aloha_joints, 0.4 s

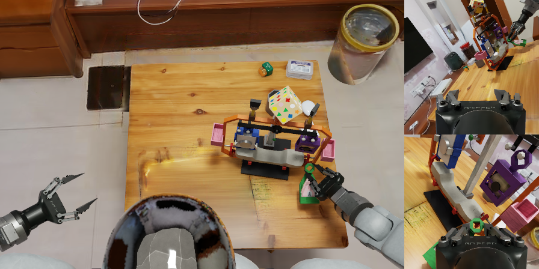R joints -77 5 -13 107 35 8 10, 413 -348 109, 76 32 -57, 60 -69 41, 27. L joints 82 19 28 -116 -12 -47 -31, 307 260 244, 60 -74 -31, -77 -43 -48, 72. Camera -64 -32 1318, 44 0 -90, 0 -100 0
[1.439, 0.328, 0.492, -2.029, -0.203, -0.813, -0.542, 0.70, -1.338, 0.090, -0.230, 1.867, 0.612, 0.140, 0.183, 0.26]

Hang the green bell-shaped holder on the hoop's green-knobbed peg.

[1.439, 0.328, 0.492, -2.029, -0.203, -0.813, -0.542, 0.71, -1.407, 0.211, -0.279, 1.897, 0.326, 0.228, 0.549, 0.00]
